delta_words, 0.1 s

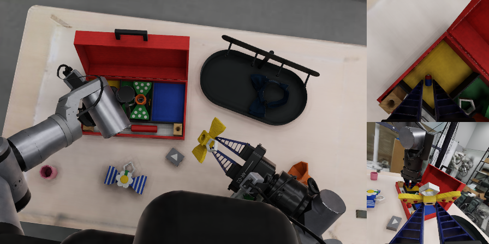R 72 1053 146, -82 -2 57, 54 -36 76, 22. L -225 1205 267, -23 94 25, 72 0 69, 20. Camera 1222, 0 98 18, 100 0 0

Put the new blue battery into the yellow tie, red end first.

R right 0 close 22 L right 0 tipaway 0 close 1
